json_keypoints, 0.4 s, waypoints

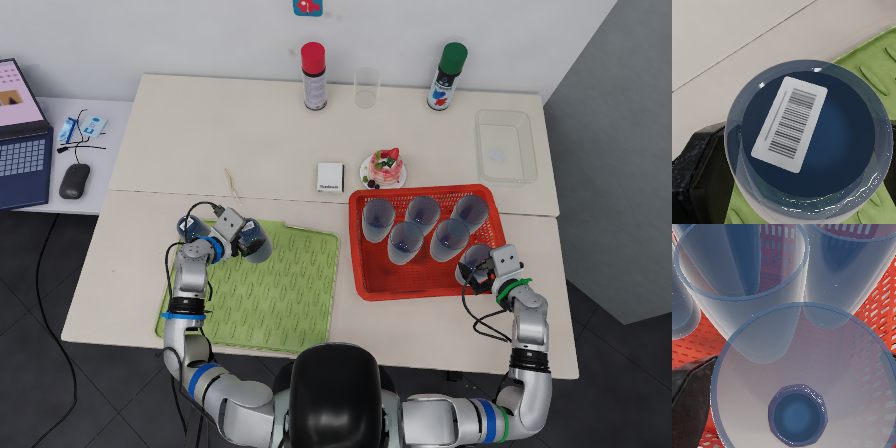R 327 -306 116, 76 33 -56, 38 -92 -2, 81. L 385 205 101, 59 -54 -61, -66 -75 2, 64. Camera 20 8 1015, 39 0 -92, 2 -100 0
{"right": {"points": [235.4, -345.2, 183.2, 307.8, -259.2, 117.4, 346.4, -352.9, 115.6]}, "left": {"points": [314.2, 269.7, 173.9, 357.2, 174.2, 101.9, 412.6, 236.7, 100.6]}}

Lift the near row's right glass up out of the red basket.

{"right": {"points": [235.4, -345.2, 183.1, 311.8, -269.0, 117.2, 342.4, -343.0, 115.7]}, "left": {"points": [314.5, 269.4, 173.2, 351.4, 167.1, 101.4, 418.8, 242.9, 99.7]}}
